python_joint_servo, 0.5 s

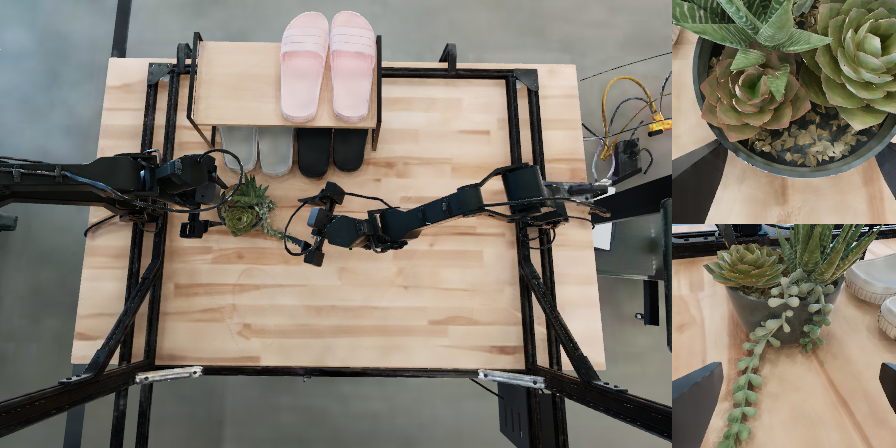R joints 11 126 69 29 24 11, -28 102 63, 26 87 -43, 96 -28 1, 79. L joints 7 39 17 -40 6 10, 5 278 51, -4 -51 -86, -100 8 1, 80. Camera -204 16 978, 18 0 -98, 1 -100 1
right.servo_j([0.190, 2.203, 1.203, 0.506, 0.421, 0.199])
right.gripper.move(0.079)
left.servo_j([0.128, 0.674, 0.301, -0.696, 0.103, 0.183])
left.gripper.move(0.080)

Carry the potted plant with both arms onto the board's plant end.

right.servo_j([0.161, 2.392, 1.451, 0.467, 0.412, 0.191])
right.gripper.move(0.080)
left.servo_j([0.484, 0.464, 0.160, -0.659, 0.452, 0.545])
